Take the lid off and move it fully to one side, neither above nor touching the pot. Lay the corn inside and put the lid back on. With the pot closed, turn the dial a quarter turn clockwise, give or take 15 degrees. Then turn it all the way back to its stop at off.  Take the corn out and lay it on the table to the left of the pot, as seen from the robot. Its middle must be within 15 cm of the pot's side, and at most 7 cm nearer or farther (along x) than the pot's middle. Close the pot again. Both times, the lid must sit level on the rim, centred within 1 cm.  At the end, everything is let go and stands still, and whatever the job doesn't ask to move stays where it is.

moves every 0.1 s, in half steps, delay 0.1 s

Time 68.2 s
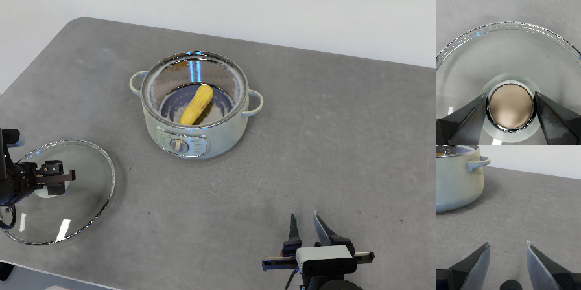C556 R535629301497528596600497504033 L415633323495582558600500510046

R499482502505500505500
R497482503505500505500
R497484503505500505500
R497482503508500506500
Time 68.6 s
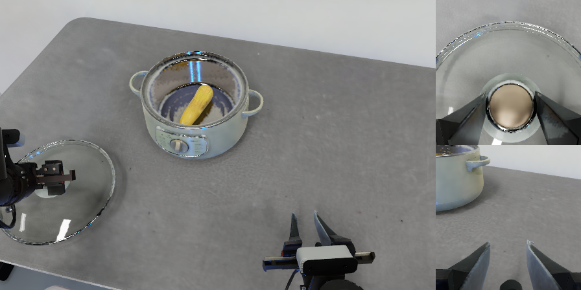C556 R535630301497529596600497504033 L415633323495582558600500510046

R497482503508500506500 L498520500
R497480503508500506500 L499540502502500500490
R499482502505500505500 L498546500
R499482502505500505500 L498536500
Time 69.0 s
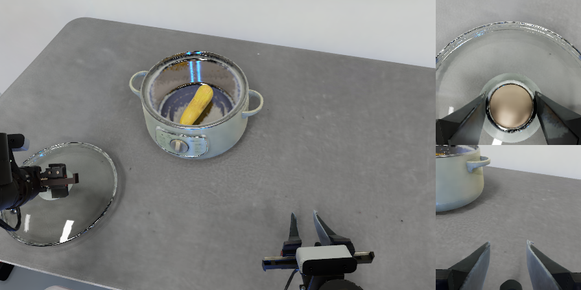C556 R535629301497528596600497504033 L415638323495581558600500509046

R499482502505500505500 L499524502
R497482503508500506500 L499524502
R497482505508500506500 L498516500500498500529
R499480504508500506500 L500508498500498500529
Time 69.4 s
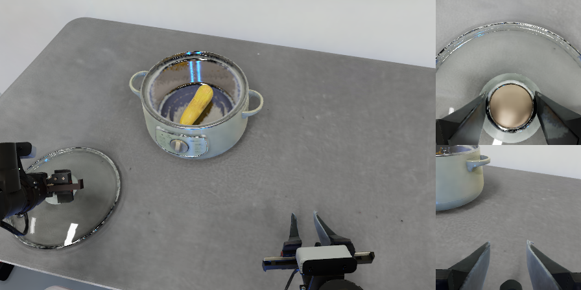C556 R535630301497529596600497504033 L414642324495581559600500510048

R499480502507500504500 L501508494498500499524
R497482503505500505500 L500518482491500498506
R497482503505500505500 L501520479489500498500
R499482502506500507500 L501522479488500501500
